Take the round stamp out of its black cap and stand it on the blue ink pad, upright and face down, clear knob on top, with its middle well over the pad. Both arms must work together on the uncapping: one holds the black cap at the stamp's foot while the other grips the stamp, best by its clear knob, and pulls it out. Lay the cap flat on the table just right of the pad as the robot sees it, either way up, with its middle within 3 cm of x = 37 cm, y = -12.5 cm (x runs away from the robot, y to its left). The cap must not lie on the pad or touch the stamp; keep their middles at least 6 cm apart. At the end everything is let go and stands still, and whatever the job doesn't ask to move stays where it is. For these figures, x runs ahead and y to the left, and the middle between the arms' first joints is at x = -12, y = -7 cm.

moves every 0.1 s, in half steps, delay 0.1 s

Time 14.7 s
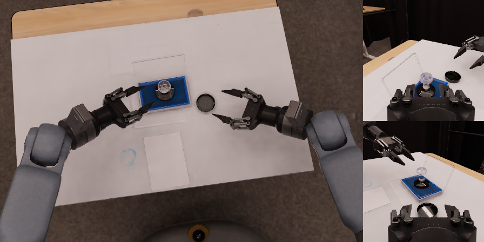C576 R523796333417542535539500592067e604735224 L481789337572547552559499419049e414728211

hold
hold
hold
hold
hold
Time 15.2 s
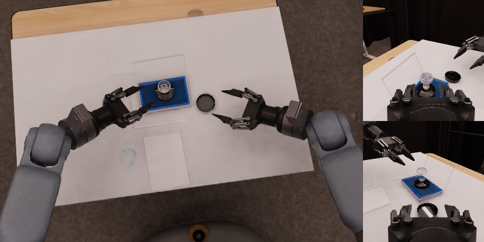C576 R523796333417542535539500592067e604735224 L481789337572546552559499419049e414728211

done
